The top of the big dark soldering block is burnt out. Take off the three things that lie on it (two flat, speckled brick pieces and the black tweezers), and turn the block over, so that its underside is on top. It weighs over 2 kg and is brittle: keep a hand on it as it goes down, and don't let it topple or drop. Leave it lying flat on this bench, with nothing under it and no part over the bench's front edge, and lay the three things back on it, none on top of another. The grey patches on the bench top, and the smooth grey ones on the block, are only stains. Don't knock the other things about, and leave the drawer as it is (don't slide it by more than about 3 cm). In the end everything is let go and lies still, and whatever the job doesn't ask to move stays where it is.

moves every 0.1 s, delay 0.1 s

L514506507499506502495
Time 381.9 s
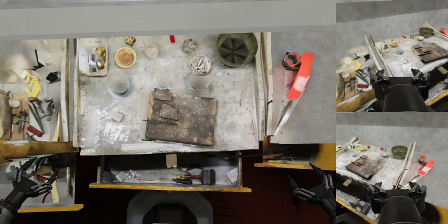C579 R610748247469560574592502538090e606715107 L395746255536558573590498457090e390713114

L528512515498512505495
L545520523496519507488e459471535
L554525527495523509491e451464551
L559529526494525509486
L557528527494525509490
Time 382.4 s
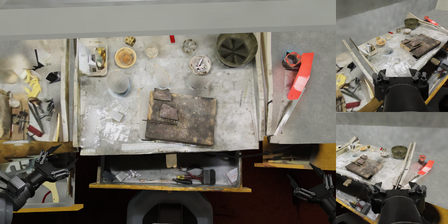C579 R610748247469560574592502538090e606715107 L414754265548566558574505433077e375704132

L556527528495524510486
L555527528495524510490
L555527527494524510486
L553527529495524510490
L553528529495524510486
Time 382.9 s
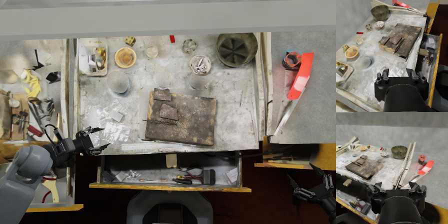C579 R610748247469560574592502538090e606715107 L444767279554579528536508407056e362695178

L553528529494523510491
L552527529495523509486
L551526530495523509490
L538522525496517508490
L528516521498512506495
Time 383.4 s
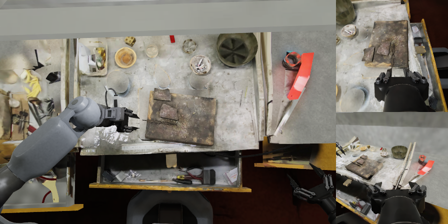C579 R610748247469560574592502538090e606715107 L471779293546589499493502400037e377688227

L511510510499506503500
L503504503
L497502501
L498501500
L499501500
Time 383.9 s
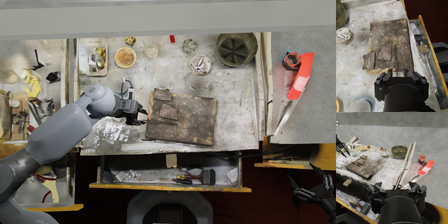C579 R610748247469560574592502538090e606715107 L477782297542590494485501401034e386688237

L499502499
L499502499
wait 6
L511508499
L523517498
L526522496
L520523498499501500500
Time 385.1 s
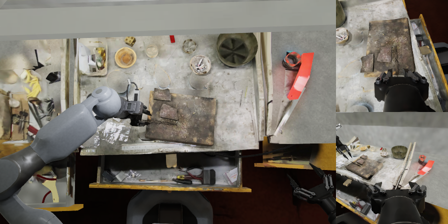C579 R610748247469560574592502538090e606715107 L482787296542591494485501401034e388690240

L511523500
L505521500
L501513500500500500466
L501504500500500500466
L501499501500500500479
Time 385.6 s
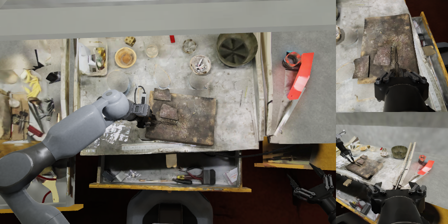C579 R610748247469560574592502538090e606715107 L485796295542591493484500401016e392694243

L501499501500500500490
L502499501500500500490
L502499501500500500490
L495484504
L487469506
L464472519501497500490
L446484527501496500490
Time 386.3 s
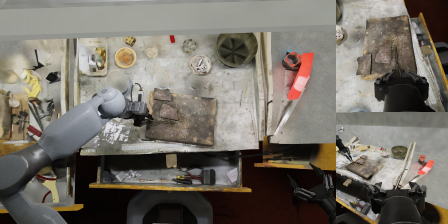C579 R610748247469560574592502538090e606715107 L481790297542591493484499401011e390692241

L433495532501495500490
L432498532501495500490
L435505530501495500490
L439512528500496501490
L461528516500497501490
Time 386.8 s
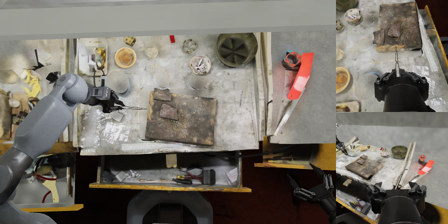C579 R610748247469560574592502538090e606715107 L450789311543590496490501401011e383691235

L482539509
L497534500
L498523500
L500510502e505499505
L501503502e504496504
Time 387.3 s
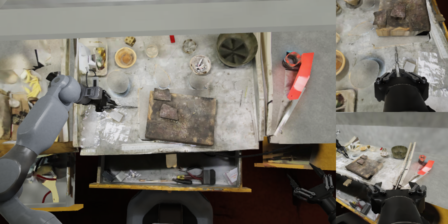C579 R610748247469560574592502538090e606715107 L442803314542591497492501400011e385696237

hold
hold
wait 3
L501499501500500500518
L501499500500500500518
L500499500500500500514
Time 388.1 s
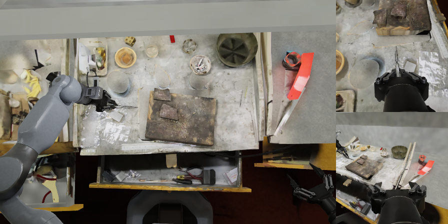C579 R610748247469560574592502538090e606715107 L442804314542591497492500400018e386696238

hold
hold
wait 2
L501483500
L501466500
L520456508500501499511
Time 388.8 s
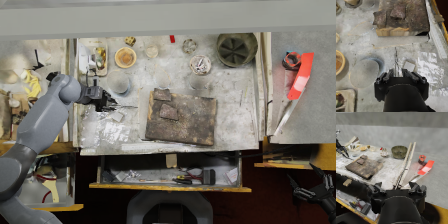C579 R610748247469560574592502538090e606715107 L442800314542591497492500400027e387694239

L539456514500502499511
L558470519501504499523
L564484521501504500517
L565492520500504500525
L563493521500504500517
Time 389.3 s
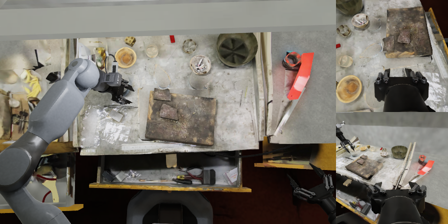C579 R610748247469560574592502538090e606715107 L465785321542591495487500401054e396689246

L548495517500502500518
L536496513500501500510
L516499507500500500506
L506500502
hold
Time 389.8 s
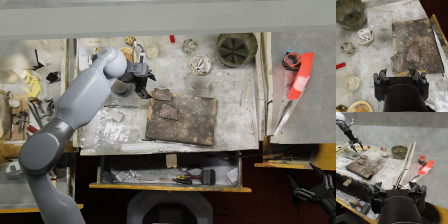C579 R610748247469560574592502538090e606715107 L485782327541591494484501401074e411689256

hold
hold
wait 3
L509510498500499500500
L517519496500498500500
L519525493499499500500
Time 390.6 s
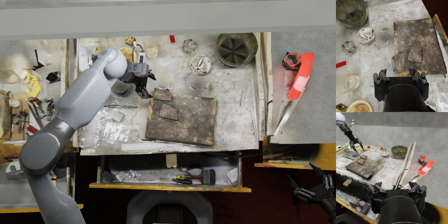C579 R610748247469560574592502538090e606715107 L486785328542591495486501401075e411691256

L516524494
L508523497
L503521499
L501512500500500500460
L501505500500500500460
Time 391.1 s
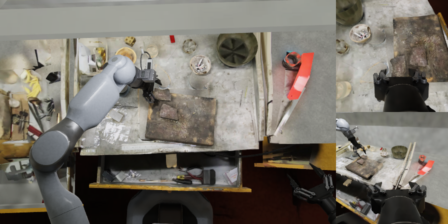C579 R610748247469560574592502538090e606715107 L491795326542591495487500401069e414696257

L501501500500500500460
L501501499500500500460
L501501499500500500460
L501501500500500500460
L496487500
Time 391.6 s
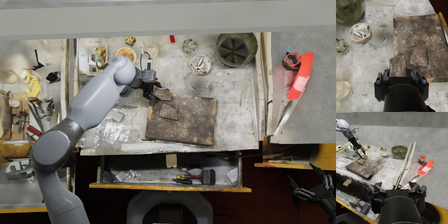C579 R610748247469560574592502538090e606715107 L491796326542591495488500401053e414696257

L491474501
L468474506501499500490
L449482509
L436493510501498501490
L436498511501497501490
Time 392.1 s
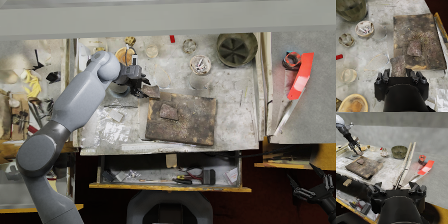C579 R610748247469560574592502538090e606715107 L476788328543590495489500401053e407693254

L444510510
L451521509500498500490
L471533503
L486537500
L498529499
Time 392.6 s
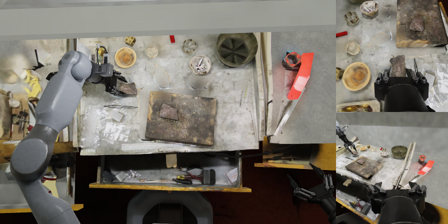C579 R610748247469560574592502538090e606715107 L453796332543590497493501400053e402697251

L501520499
L500508501e505499503
L501502500e503495502
hold
hold
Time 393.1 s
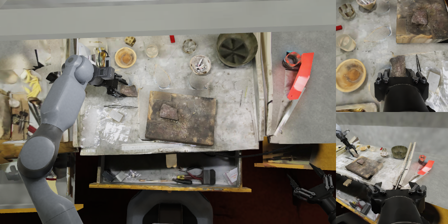C579 R610748247469560574592502538090e606715107 L453803332543590497493500400053e405700252

hold
hold
hold
hold
L500501500500500500518
L500501500500500500518
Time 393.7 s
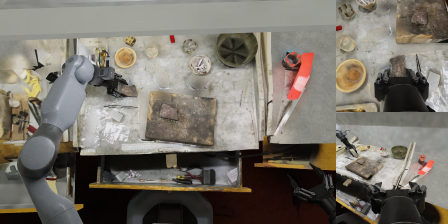C579 R610748247469560574592502538090e606715107 L453803332543590497492500400053e405700252

L500500500500500500516
L500500500500500500505
hold
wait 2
L500483500
L501465500
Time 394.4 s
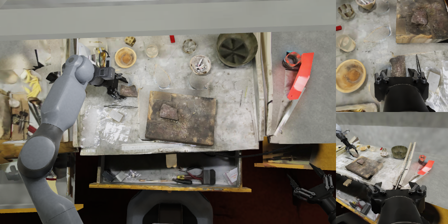C579 R610748247469560574592502538090e606715107 L453803332542590496492500400070e404698252

L517455492501501500500
L535456480501503500500
L553471467500506499505
L559484463500507499505
L560491460500507500505
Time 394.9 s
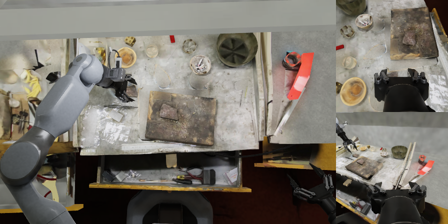C579 R610748247469560574592502538090e606715107 L468786323542591495488500401072e400688249

L561490461500507500500
L550490469500506499500
L537493476500504499500
L517496489
L507497496
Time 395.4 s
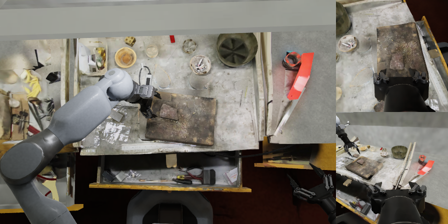C579 R610748247469560574592502538090e606715107 L491783307541591492479500402076e402685250

L500498502
L500498502
L500498502
L500498502
L500498502
L500498502
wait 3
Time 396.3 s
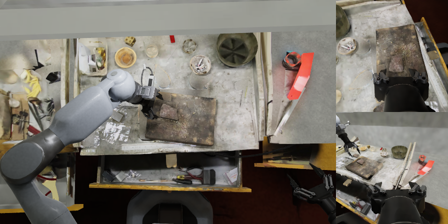C579 R610748247469560574592502538090e607715107 L492783307541591491479500402076e403685251

L511508498
L523517496
Re503479497 L525525493
Re504473496 L518527493
R488508509497496497493 L508526497
R475512522497491496493 L504525497
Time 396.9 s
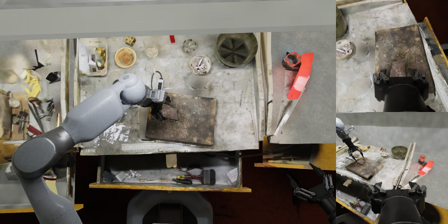C579 R610748248469560574592501538089e609709109 L500791306542591492479501402076e407689254

R457517534496486494485e544477542 L501516498499501500460
R452522541494484492488e551472559 L500507497499501500460
R445525541493482492482 L494487496500501500460
R448523542494483493487 L489471495500500501460
R450524542494483493481 L466474488500498501460
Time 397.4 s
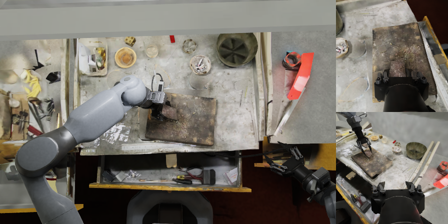C579 R588758267460570559579495561067e630699135 L499793305541591491479500402055e406691252

R451523544494483492487 L447486479500496499460
R452523544494483492482 L433501473500495500490
R452523544494484492488 L435505472500496500490
R453525544494484491482 L438504472500496500490
R454524545494484491487 L437505473499496500490
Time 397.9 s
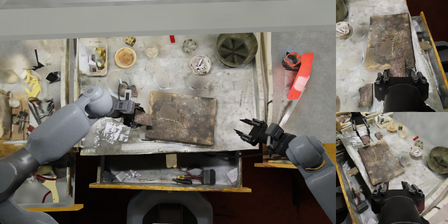C579 R562769290455581537556493583041e637692185 L470788296542591496488501401055e385686236

R455524545494484492481 L452504478499497500490
R455524546494485492487 L464503484
R456525547494485491482 L484501490
R455524548495485491488e429487578 L495501496
R458526548496487493484e424493567 L502500498
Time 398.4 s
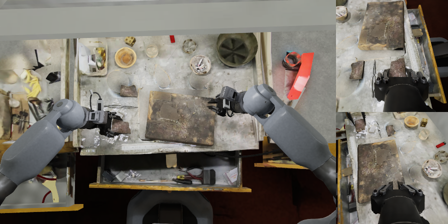C579 R536781312460591514526497596013e616688231 L450789289542591497493500400055e373686221

R462528547496489493490 L501500498
R474529537498495495500 L501500498
R483527527
R497516513
R500506504
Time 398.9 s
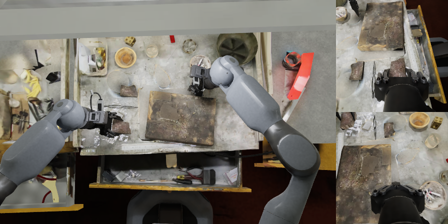C579 R519794329465594505513500599000e587691253 L451789289542591497492500400055e373686221

R502500502
hold
hold
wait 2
R499513499
R498526498
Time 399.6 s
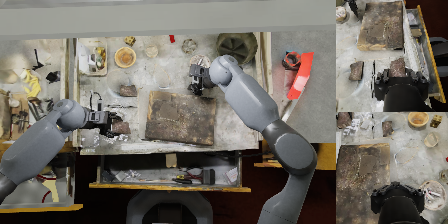C579 R519795330465594505514500599000e586693253 L451789289542591497492500400055e373686221

R498527493
R499519490
R498508490
R499504490
R498502491e502493499
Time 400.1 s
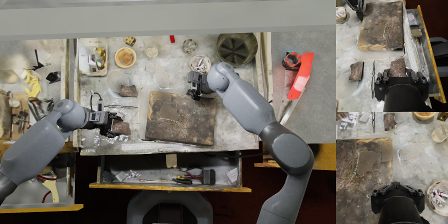C579 R519804327466594505514499599000e586696253 L451789289542591497492500400055e373686221

R498502490e502492499
R499503487
R498503484
R497504481
R496505479497500500500
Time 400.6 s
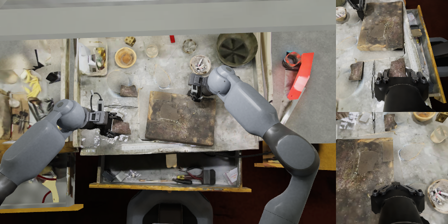C579 R519803326466594508515497599000e589694252 L451789289542591497492500400055e373686221

R495505478497501500500
R494505477497500501500e503493498
R493505476496500501500e502492499
R494506476496499500500
R494506475497499500500
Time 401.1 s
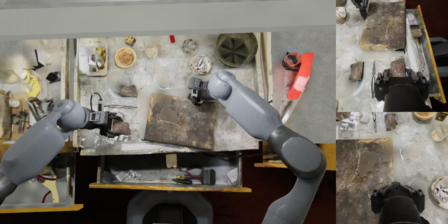C579 R519803322467594510518496598000e591691251 L451789289542591497492500400055e373686221

R494506475497500501500
R493506474496500501500
R493506474496499501500e500492500
R492505474496499501500e498489500
R493506474496499500500
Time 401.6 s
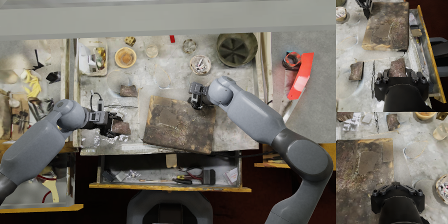C579 R519802318466593511521496598000e594689249 L451789289542591497492500400055e373686221

R493506474496499500500
R493506473496499501500
R493506472496500501500
R493506472496500500500e498490500
R492506473496499500500e495487501
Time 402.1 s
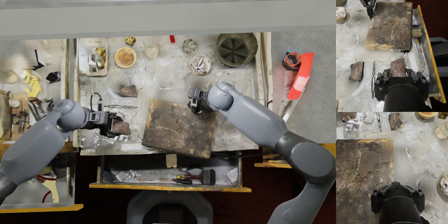C579 R519802314467594512523496597000e596686248 L451789289542591497492500400055e373686221

R493506473496499500500
R493506473496499501500
R493506472496499501500
R494502485496499501500e490489503
R495497498495499501500e483486507
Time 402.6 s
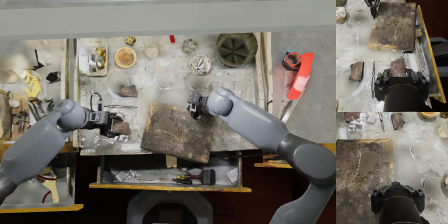C579 R519802310467594512525496597000e596682247 L451789289542591497492500400055e373686221

R497483503497498500500
R497469505
R507462488507496499514
R515462468513491499509e533460466
R520478445517486499516e543466456
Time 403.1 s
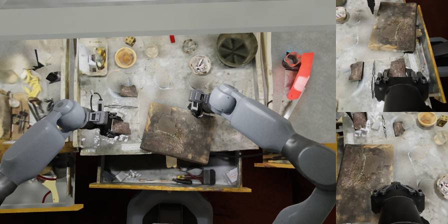C579 R520790308467593514520492598006e598672243 L451789289542591497492500400055e373686221

R523493437520484498509
R524501428519483499517
R522499429519483499513
R522498430519484499519
R521498431519484500513
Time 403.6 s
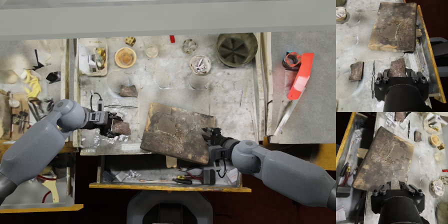C579 R534785280463584540491454588030e621664216 L451789289542591497492500400055e373686221

R522499432519484500518
R523499433519485500513e523501422
R522498435519486500518e499472459
R526497433522485499513e486462491
R525499438517487499513e486471505
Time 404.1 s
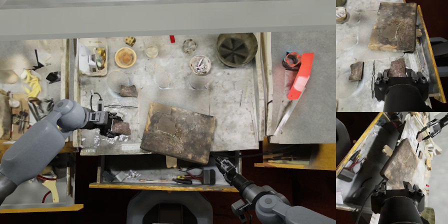C579 R545783252451566557467426558056e632663188 L451789289542591497492500400055e373686221

R521503448510491499507e492487509
R513504476504497499500
R506504493
hold
hold
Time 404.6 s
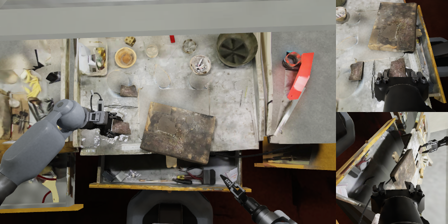C579 R551783236446559560461419544066e630660188 L451789289542591497492500400055e373686221

hold
R495511505509500508500
R490523510518500516500
R494537513522503521500
R494540516525503523500
R494537521520503518494
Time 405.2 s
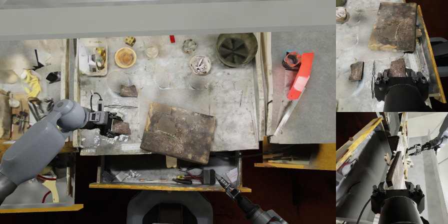C579 R544791239434524571484403518066e638693170 L451789289542591497492500400055e373686221

R493531526516503512494
R487513530510502506492
R484507528502502501495
R481498526501500500493
R479496523501500501495e488522498
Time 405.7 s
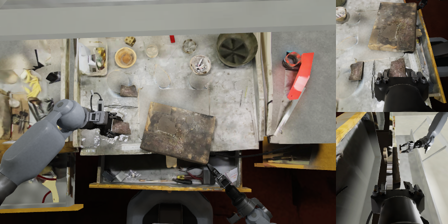C579 R538802251434501575499400501056e629732152 L451789289542591497492500400055e373686221

R481497520501500501493e488521498
R484496520501500501495
R491497513500500500460
R497498505500500500460
R499498501500500500463
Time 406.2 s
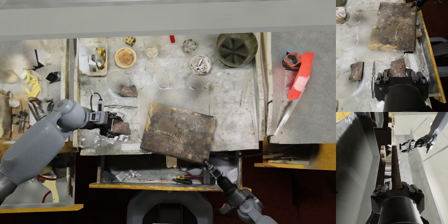C579 R530801259434500575500400500033e624740152 L451789289542591497492500400055e373686221

R500499501500500500473
R500499501500500500473
R500499501500500500473
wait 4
R499493501499500499490
R499487501497500497490
R499477503492500500490
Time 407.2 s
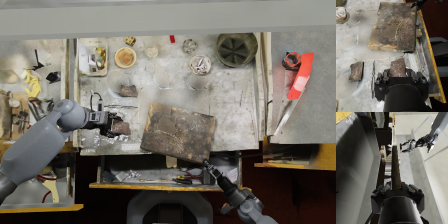C579 R531800259434503575498400502029e626737153 L451789289542591497492500400055e373686221

R499470505487500503490
R500460509482500504490
R500453513478500505490
R497450517477500505490
R495450520476501506490
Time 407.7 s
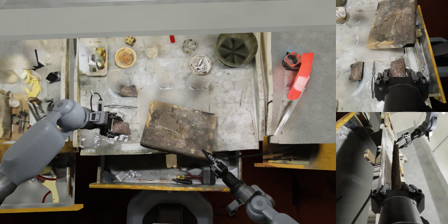C579 R532786264434526571504407537030e636717159 L451789289542591497492500400055e373686221

R493450522474504507490
R492451524474505507490
R491455524474508509490
R491458524474510510490
R490464521475513512490e485568515
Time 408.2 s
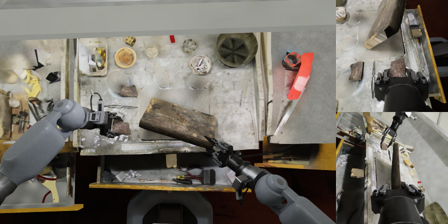C579 R531767274437553557522441578030e638707168 L451789289542591497492500400055e373686221

R491469520477515513490e483559526
R491476516479517514490
R493481512480518514490
R494488506480519516490e515450520
R499494503479521516490e511458510
